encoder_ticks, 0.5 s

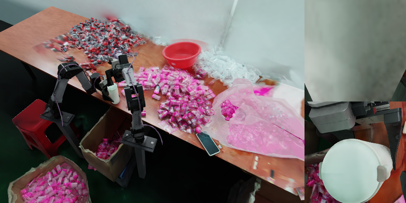R joints 34 88 78 -42 -35 -13, 260 -34 203, 11 76 -64, 88 -37 -30, 87. L joints -32 126 45 77 74 4, 249 -31 49, -27 -96 -2, -96 27 1, 63. Camera -550 -580 1155, 60 19 -78, 31 -95 0
2431,3053,2936,1576,1651,1898,87,1685,3485,2562,2922,2889,2092,63

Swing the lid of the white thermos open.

2450,3037,2901,1598,1653,1907,87,1687,3475,2556,2905,2891,2109,22
